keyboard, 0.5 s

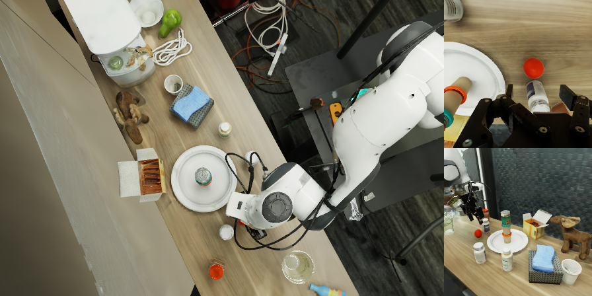R 64 1220 -34, -16 98 -9, 47 -1 -88, 72. Camera 1321, 0 99 14, 100 0 0

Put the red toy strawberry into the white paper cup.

> f1
